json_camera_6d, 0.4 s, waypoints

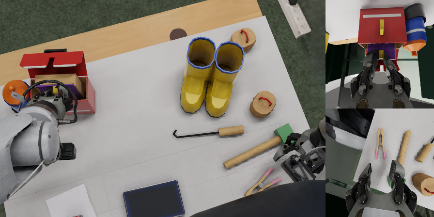R 296 138 991, -45 56 70, -61 -76 21, 52. L -243 -32 936, -2 -37 93, -100 5 -1, 12. Camera 1048, 0 -27 -96
{"right": {"position": [0.296, 0.138, 0.991], "rotation": [-0.648, 0.332, -0.685, -0.612, -0.763, 0.210], "gripper": 0.052}, "left": {"position": [-0.243, -0.032, 0.936], "rotation": [0.041, 0.927, 0.373, -0.999, 0.047, -0.006], "gripper": 0.012}}

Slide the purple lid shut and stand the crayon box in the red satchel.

{"right": {"position": [0.296, 0.138, 0.991], "rotation": [-0.649, 0.332, -0.685, -0.612, -0.762, 0.210], "gripper": 0.052}, "left": {"position": [-0.244, -0.030, 0.941], "rotation": [0.041, 0.928, 0.369, -0.999, 0.047, -0.009], "gripper": 0.000}}
